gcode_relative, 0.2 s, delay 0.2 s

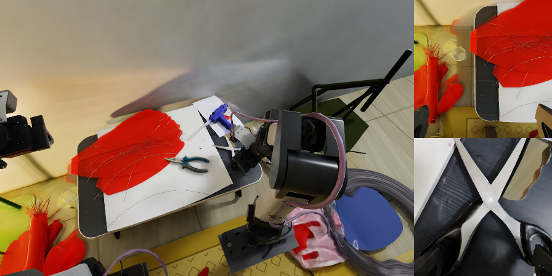R 257 -280 22, 44 21 -87, 48 -88 3, 75. L 275 258 301, 48 -1 -88, 2 -100 2, 90. Camera -110 -15 693, 57 -20 -80, -33 -94 1

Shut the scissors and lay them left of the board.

T1 G91 G1 X0.0 Y0.3 Z-0.1 A0.2 B0.0 C0.0 S74.6
